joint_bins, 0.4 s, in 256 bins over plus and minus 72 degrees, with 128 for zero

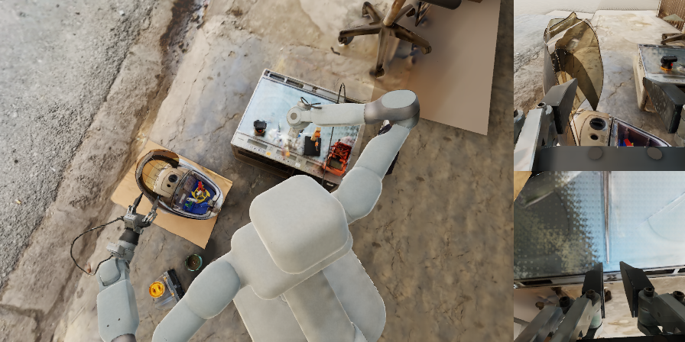R joints 28 27 -91 108 -35 -25 -70, 456 -418 298, 31 -43 -85, 82 57 1, 18. L joints -37 19 103 -100 -70 -24 44, 399 361 455, 70 -69 -20, -70 -72 2, 63. Camera 23 89 1531, 23 -13 -96, -49 -87 0

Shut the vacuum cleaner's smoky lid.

128 128 128 128 128 128 128 45 128 126 119 131 130 136 129 162
